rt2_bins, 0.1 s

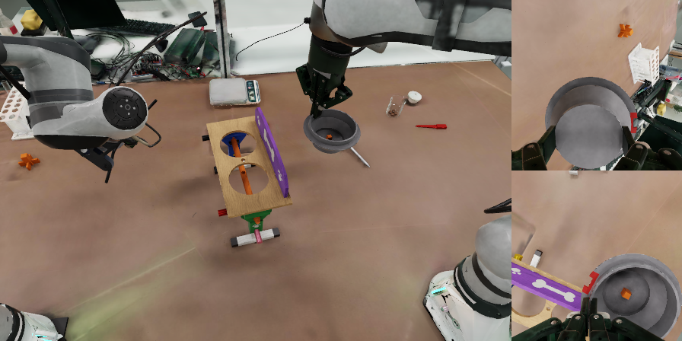R 314 -179 386, -1 3 -100, -82 -57 -1, 4. L 436 321 270, 62 43 -65, 28 66 70, 72. Camera -202 3 857, 62 -6 -79, -10 -99 0

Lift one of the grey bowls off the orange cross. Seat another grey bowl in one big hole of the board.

0 128 137 126 128 128 130 255 128 128 128 128 128 128 162
